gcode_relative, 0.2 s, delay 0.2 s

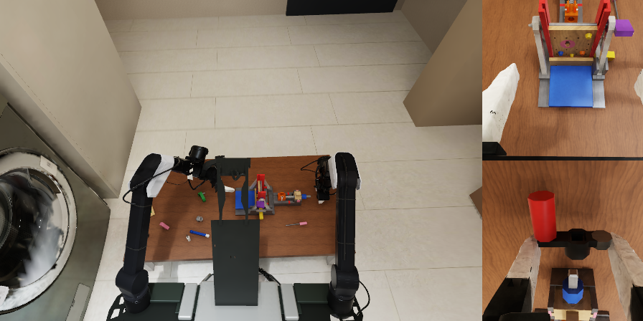R 399 -367 327, 3 -3 -100, -100 1 -3, 55. L 398 30 495, 0 -89 -46, -100 0 0, 100. Camera -175 -26 1455, 57 1 -82, 0 -100 -2

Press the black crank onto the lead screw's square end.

T1 G91 G1 X0.6 Y4.8 Z0.7 A0.0 B0.0 C0.0 S13.4
T2 G91 G1 X0.0 Y0.0 Z0.0 A0.0 B0.0 C0.0 S101.0
